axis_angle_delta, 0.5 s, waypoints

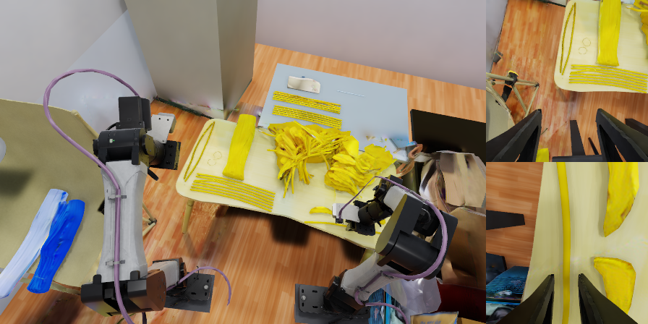R 241 -305 19, 0 22 -97, 100 -7 -2, 23. L 276 266 311, 48 -2 -88, -4 -100 0, 51. Camera -84 42 919, 51 3 -86, 10 -100 2

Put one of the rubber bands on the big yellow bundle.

right position: 0.3 -0.7 3.2; rotation: -0.49 -0.28 -0.82 1.2; gripper: 2.4
left position: 7.2 -1.9 -11.9; rotation: 0.10 0.95 -0.30 7.9; gripper: 1.6
